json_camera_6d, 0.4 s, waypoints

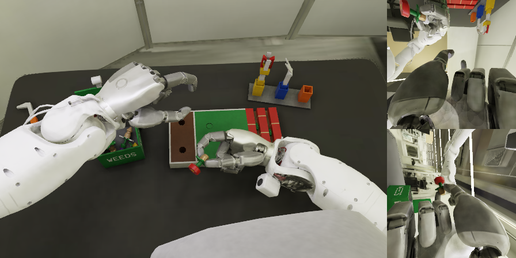R 24 64 622, -86 33 -39, 51 43 -75, 16, tips -46 -78 195, -44 -101 194, -28 -73 100, -8 -77 94, 10 -85 84. L -11 -60 576, 79 5 62, 23 -95 -22, 30, tips -50 73 195, -48 112 193, -28 77 99, -7 79 94, 11 86 83. Camera 766, 0 -45 -89
{"right": {"position": [0.024, 0.064, 0.622], "rotation": [0.082, 0.839, 0.538, 0.507, 0.430, -0.747], "gripper": 0.016, "thumb": [-0.046, -0.078, 0.195], "index": [-0.044, -0.101, 0.194], "middle": [-0.028, -0.073, 0.100], "ring": [-0.008, -0.077, 0.094], "little": [0.010, -0.085, 0.084]}, "left": {"position": [-0.011, -0.060, 0.576], "rotation": [-0.572, -0.315, 0.757, 0.233, -0.948, -0.219], "gripper": 0.030, "thumb": [-0.050, 0.073, 0.195], "index": [-0.048, 0.112, 0.193], "middle": [-0.028, 0.077, 0.099], "ring": [-0.007, 0.079, 0.094], "little": [0.011, 0.086, 0.083]}}

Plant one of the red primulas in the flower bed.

{"right": {"position": [0.038, -0.038, 0.643], "rotation": [-0.471, 0.825, 0.312, 0.327, 0.492, -0.807], "gripper": 0.000, "thumb": [-0.046, -0.080, 0.194], "index": [-0.043, -0.099, 0.194], "middle": [-0.028, -0.073, 0.100], "ring": [-0.008, -0.077, 0.094], "little": [0.010, -0.085, 0.084]}, "left": {"position": [-0.011, -0.060, 0.576], "rotation": [-0.572, -0.315, 0.757, 0.233, -0.948, -0.218], "gripper": 0.033, "thumb": [-0.050, 0.073, 0.195], "index": [-0.048, 0.111, 0.193], "middle": [-0.028, 0.077, 0.099], "ring": [-0.007, 0.079, 0.094], "little": [0.011, 0.086, 0.083]}}
